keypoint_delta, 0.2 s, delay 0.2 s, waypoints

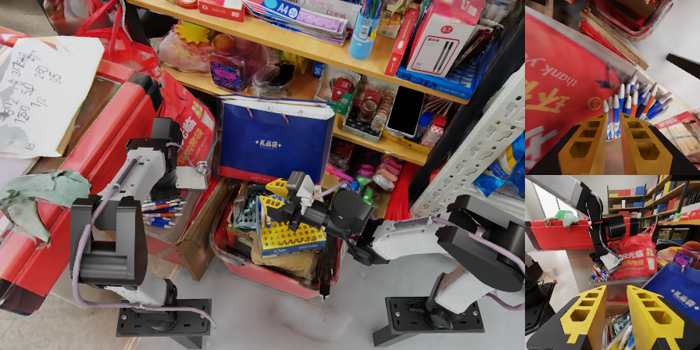R 12 767 381, -90 2 43, 43 0 90, 25. L -241 882 449, -17 97 16, 16 19 -97, 13. Camera 959, 0 87 49, 100 0 0

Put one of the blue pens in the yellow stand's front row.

R500500499501500505497499497 L500502498504499504504501495
